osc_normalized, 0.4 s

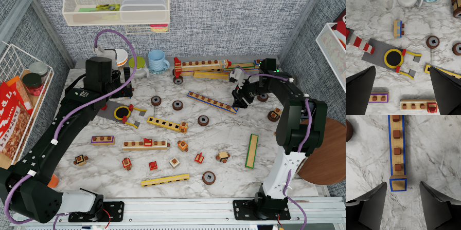R 453 -272 80, 34 58 -74, 89 -46 4, 54. L 391 221 261, 84 1 -54, 0 -100 0, 85. Camera -117 3 859, 54 1 -84, -1 -100 -2

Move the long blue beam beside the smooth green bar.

[0.002, 0.001, 0.000, 0.000, 0.006, 0.000, -0.26, 0.000, 0.000, 0.000, 0.000, 0.000, 0.000, -1.00]
